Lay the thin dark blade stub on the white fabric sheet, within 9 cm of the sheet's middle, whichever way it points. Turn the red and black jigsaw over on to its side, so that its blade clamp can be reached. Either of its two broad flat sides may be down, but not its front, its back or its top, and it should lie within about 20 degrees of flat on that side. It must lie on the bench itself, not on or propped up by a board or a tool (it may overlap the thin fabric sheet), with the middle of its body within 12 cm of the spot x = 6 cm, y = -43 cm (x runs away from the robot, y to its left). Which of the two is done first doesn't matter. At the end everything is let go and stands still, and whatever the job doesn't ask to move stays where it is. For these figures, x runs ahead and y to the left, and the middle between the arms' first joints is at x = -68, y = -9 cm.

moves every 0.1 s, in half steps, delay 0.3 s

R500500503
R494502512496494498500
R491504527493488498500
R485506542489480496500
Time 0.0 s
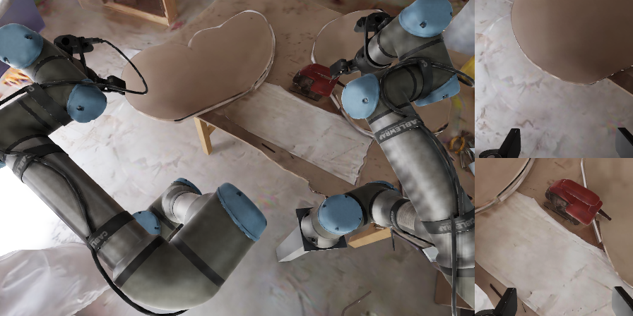C563 R583643396496589546600500510087 L401643379498588547599496511088

R485510558486476496500
R481514573483470495500
R484524586482466499500
R487534597481462502500
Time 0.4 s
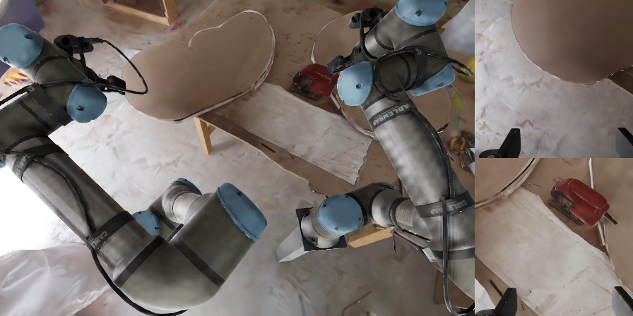C563 R581644403493591540598498520087 L401643379498588547599496511088

R493546607481460505500
R500556617482458506500
R508568621485458510500
R517578622488460514500
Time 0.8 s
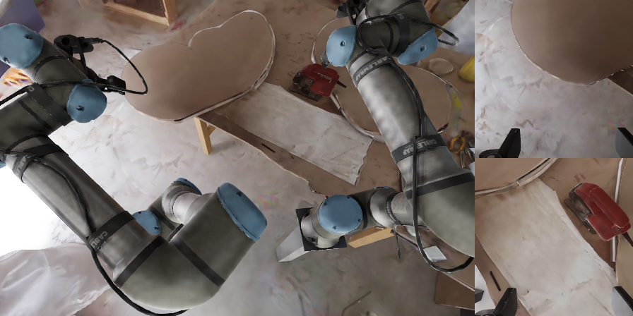C563 R578650420485595527591502542087 L401643379498588547599496511088

R526586620491462517500
R535592615494462518500
R541596607496466518500
R544596595498470520500
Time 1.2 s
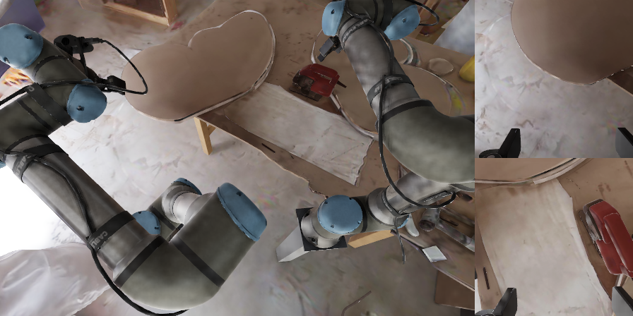C563 R580662439475596515579512561087 L401643379498588547599496511088

R546592584500474520500
R544584569502478519500
R538574554502482516500
R529556541501488512500
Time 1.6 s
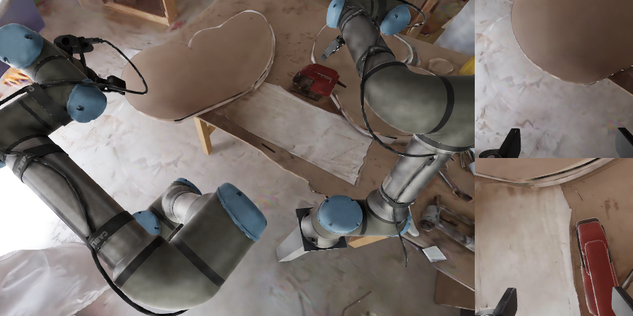C563 R588681460460591505560523577087 L401643379498588547599496511088

R519534524502492506500
R510516510
R502504503
hold
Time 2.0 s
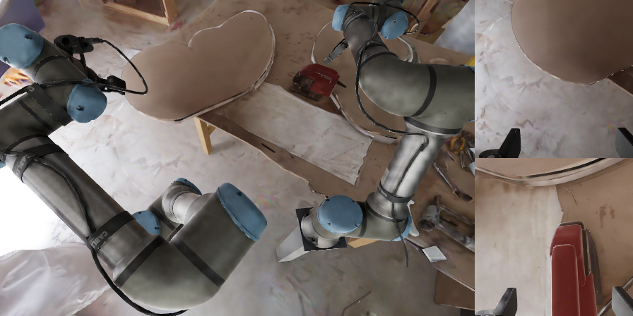C563 R594692468452588502551526582087 L401643379498588547599496511088

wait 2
R487526500
R462570497
R449588494498502501500
R465558494
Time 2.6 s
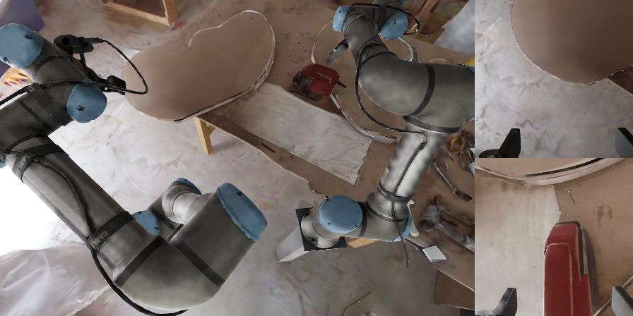C563 R594693468452588503551525582087 L401643379498588547599496511088

R489518499
hold
hold
hold
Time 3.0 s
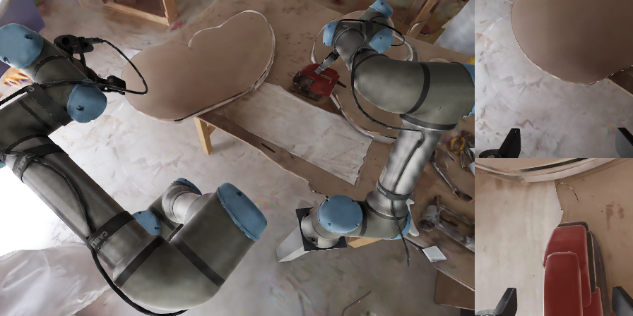C563 R588704468452588503551526582087 L401643379498588547599496511088

hold
R497500500500500500460
R500500500500500500460
R500500500500500500463
R500500500500500500479
R500500500500500500495
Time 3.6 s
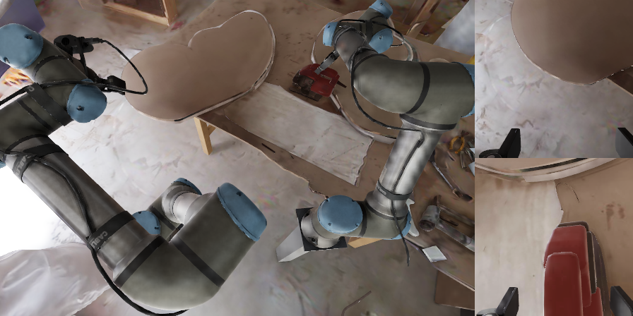C563 R588704467452588502551526582068 L401643379498588547599496511088

hold
hold
hold
hold
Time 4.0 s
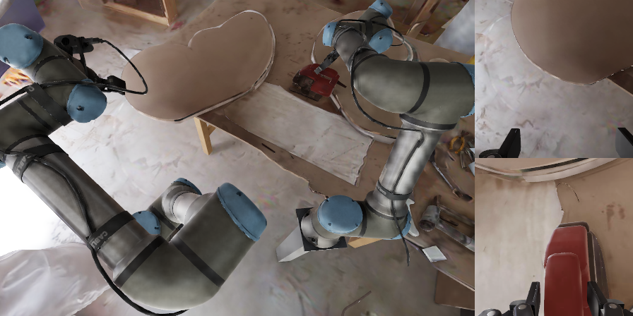C563 R588704467452588502551526582048 L401643379498588547599496511088

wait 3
R500500500500500500486
R500498500500500500486
R500496500500500500460
R500494500502500499466
R500490500502500499465
R500484500502500499465
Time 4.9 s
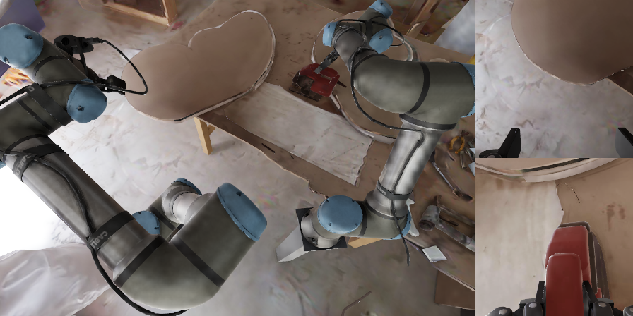C563 R588704467452587502551526582034 L401643379498588547599496511088

R501478502
R500472503
R498474504
R500480503
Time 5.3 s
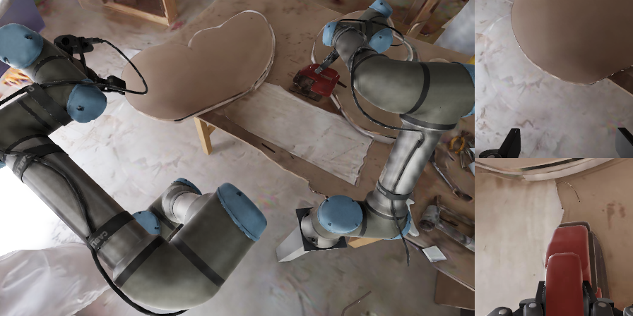C563 R588703467452588502551526582034 L401643379498588547599496511088

R500486503
R500488503
R498488504
R498488504
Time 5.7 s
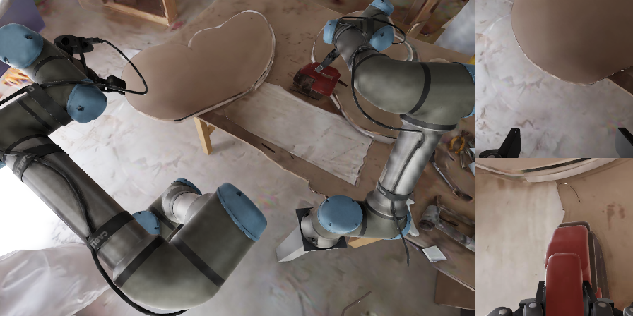C563 R588702467452588502551526582034 L401643379498588547599496511088

R500490503
R498494501
hold
hold
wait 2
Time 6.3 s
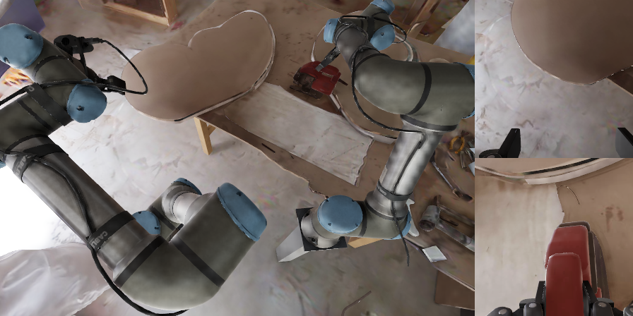C563 R588700468452588503551525582034 L401643379498588547599496511088

R498500504498508501490 L500500500500500500460
R498500507498516501490 L500500500500500500460
R497502515500530500490 L500500500500500500460
R496502518500538500490 L500500500500500500460
R495502522500542500490 L500500500500500500467
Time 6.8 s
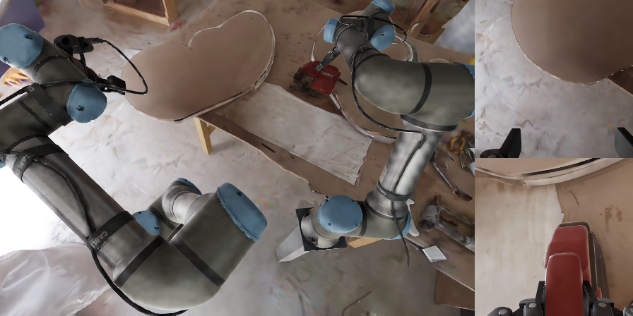C563 R588700468452588504553526580034 L401643379498588547599496511079

R495502522500542500490 L500500500500500500476
R495502522500542500490 L500500500500500500486
R495502522500544500490
R495502522500544500490
